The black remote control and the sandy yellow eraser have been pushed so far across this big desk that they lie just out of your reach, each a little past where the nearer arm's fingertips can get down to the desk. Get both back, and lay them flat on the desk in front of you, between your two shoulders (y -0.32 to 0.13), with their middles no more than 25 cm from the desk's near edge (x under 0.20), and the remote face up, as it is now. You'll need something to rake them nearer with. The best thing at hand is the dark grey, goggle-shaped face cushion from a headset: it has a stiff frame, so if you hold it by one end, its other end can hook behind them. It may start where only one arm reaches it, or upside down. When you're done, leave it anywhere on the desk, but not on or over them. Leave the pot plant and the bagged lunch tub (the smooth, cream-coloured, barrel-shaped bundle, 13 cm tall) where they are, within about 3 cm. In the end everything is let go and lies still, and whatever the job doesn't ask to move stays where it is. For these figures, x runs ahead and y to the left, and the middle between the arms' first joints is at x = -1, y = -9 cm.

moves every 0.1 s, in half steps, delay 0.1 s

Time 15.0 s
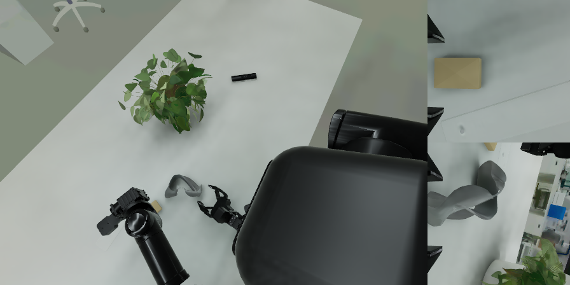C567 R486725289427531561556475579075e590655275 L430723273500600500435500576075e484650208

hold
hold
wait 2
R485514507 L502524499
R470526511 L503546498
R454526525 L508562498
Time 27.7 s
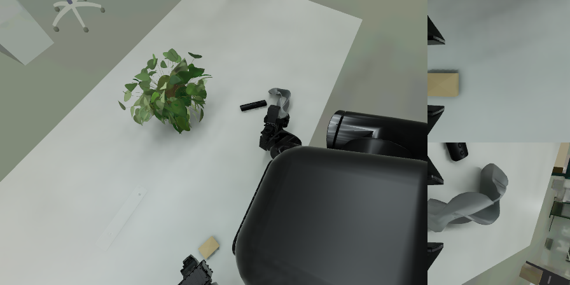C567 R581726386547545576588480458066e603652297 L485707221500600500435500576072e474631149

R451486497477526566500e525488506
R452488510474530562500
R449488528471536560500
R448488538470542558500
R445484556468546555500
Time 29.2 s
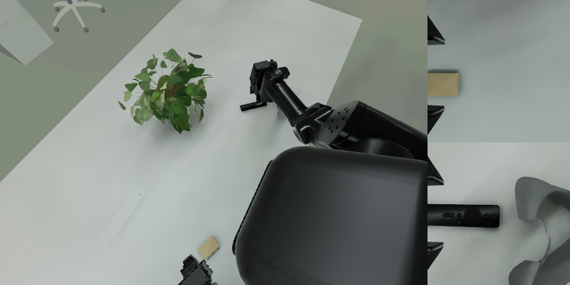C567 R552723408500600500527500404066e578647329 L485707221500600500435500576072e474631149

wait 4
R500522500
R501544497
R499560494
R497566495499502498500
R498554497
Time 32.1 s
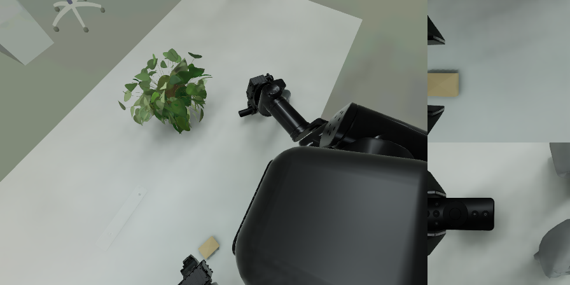C567 R547728387500600500537500407036e585653313 L485707221500600500435500576072e474631149

R473502374500480500490e565502433
R476502372499478498490
R473502369499478498490
R472502372500478500490
R472502372498480501490e544488457
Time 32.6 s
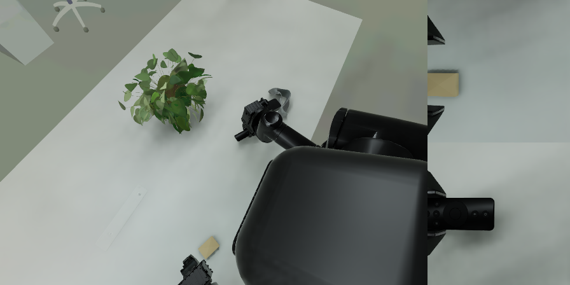C567 R539728356500600501554501416036e596654295 L485707221500600500435500576072e474631149

R473502374498480501490e545484470
R473502374499476498490
R471502370499478498490
R470500369498480501490
R471500370498480501490e518490480
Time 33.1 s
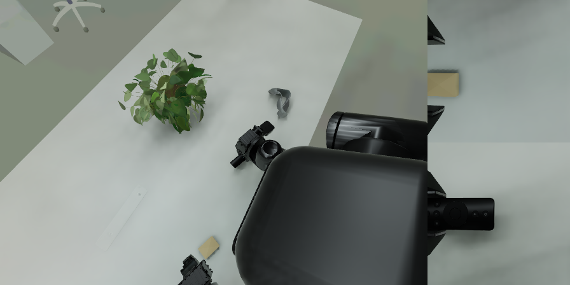C567 R532728325500600501567501426036e602652284 L485707221500600500435500576072e474631149

R470500373497480499490e514494492
R468500374500476500490
R469500371498478501490
R470500369497480499490e490502476
R479514403497484499490e486506499
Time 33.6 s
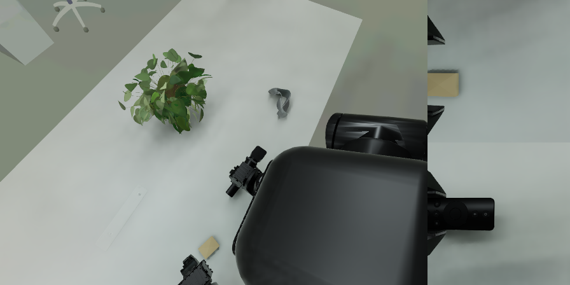C567 R525728294500600500579500438036e602651278 L485707221500600500435500576072e474631149

R484526435498488501490
R494540475
R498546489e484510524
R501540502e486512539
R499530505
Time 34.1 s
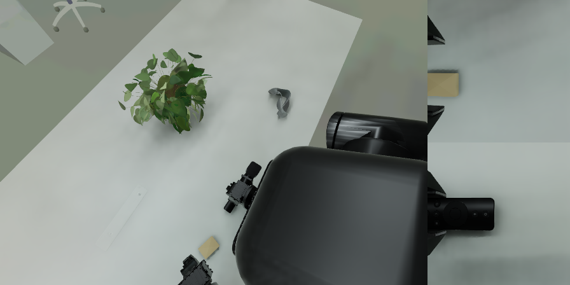C567 R523737286500600499582500442036e600653279 L485707221500600500435500576072e474631149

R498514504502498499524
R501506502502498499524e496502512
R501502502500498500521
R501502502500500500507
hold
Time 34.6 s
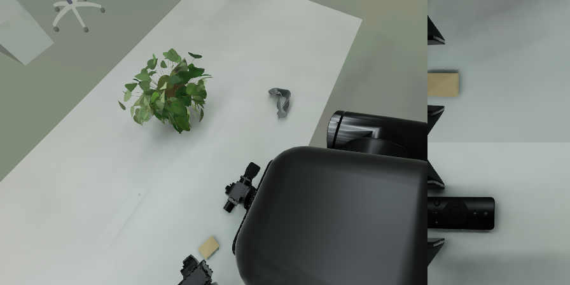C567 R523739286500600500582500443059e599653283 L485707221500600500435500576072e474631149

hold
hold
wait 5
R500480500
R500460500
R503434501e516496530
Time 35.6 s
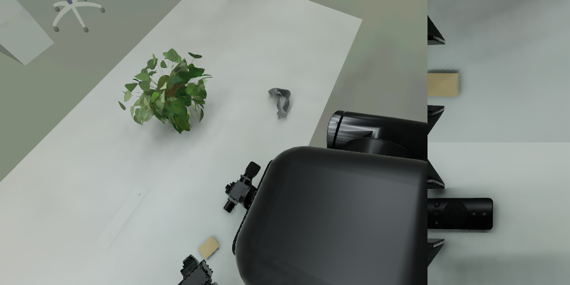C567 R523735287500600500582500442059e600653284 L485707221500600500435500576072e474631149

R510422501e520494537
R529420513
R549424519
R570428528
R576428533
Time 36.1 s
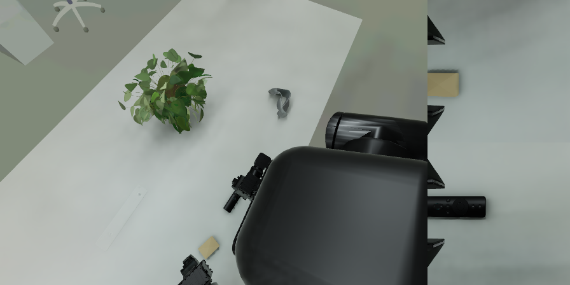C567 R532716291500600500582500443059e610648291 L485707221500600500435500576072e474631149

R565444526
R550458517e557456475
R527478507e533476469
R513492502
hold
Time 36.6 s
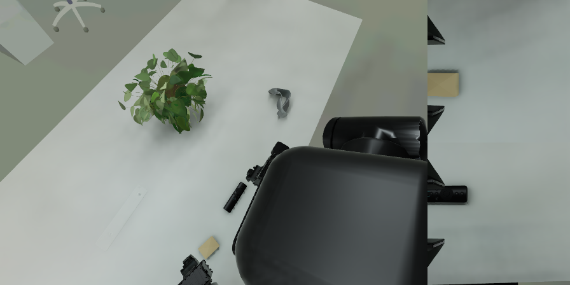C567 R542708295500600500582500443059e622640291 L485707221500600500435500576072e474631149

hold
hold
hold
hold
hold
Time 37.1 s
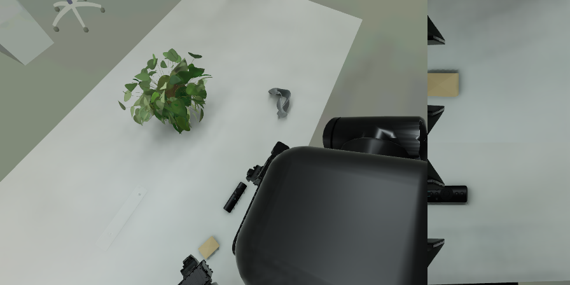C567 R542708295500600500582500443059e622640291 L485707221500600500435500576072e474631149

hold
hold
hold
hold
hold
